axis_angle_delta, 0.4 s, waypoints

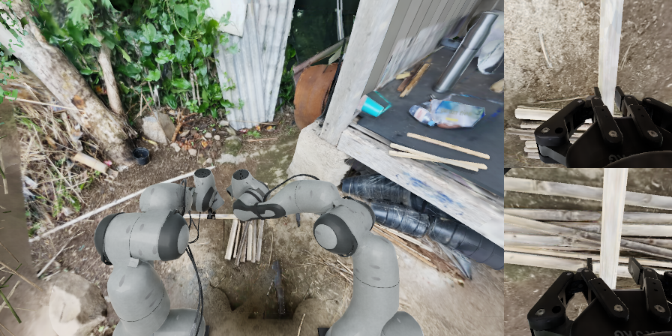R 528 102 92, 0 1 -100, -100 -1 0, 55. L 530 259 96, 0 0 -100, 100 0 0, 25. Camera -87 36 1141, 68 2 -74, 2 -100 -1

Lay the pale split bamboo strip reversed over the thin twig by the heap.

right position: 0.2 -0.1 0.2; rotation: -1.00 0.07 0.01 0.6; gripper: 0.3
left position: 0.0 0.0 0.0; rotation: 0.21 0.52 -0.83 0.1; gripper: 0.0
